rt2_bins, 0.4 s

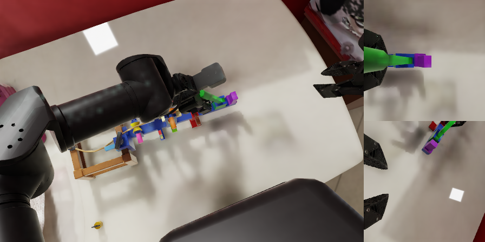R 316 -432 241, 40 28 -87, 57 -82 0, 43. L 390 -133 126, -1 -49 -87, -100 1 0, 12. Camera 168 29 942, 23 -8 -97, -33 -94 0

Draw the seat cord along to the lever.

0 128 128 128 128 128 128 137 128 128 128 126 128 128 187
